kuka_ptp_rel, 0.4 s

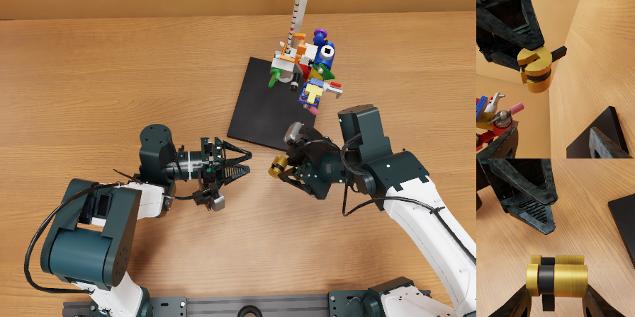R joints 18 76 51 -36 -38 -29, 264 -63 174, 20 70 -69, 85 -47 -23, 37. L joints -13 105 32 56 74 91, 289 18 148, 5 -100 -7, -28 6 -96, 50. Camera 34 43 928, 32 -1 -95, -3 -100 0

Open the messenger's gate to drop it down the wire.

R: PTP_REL {A1 4.52, A2 -4.51, A3 3.18, A4 1.73, A5 6.34, A6 16.84}
R: GRIP(0.0)
L: PTP_REL {A1 1.12, A2 -7.64, A3 4.39, A4 -11.09, A5 -4.45, A6 1.91}
L: GRIP(10.5)
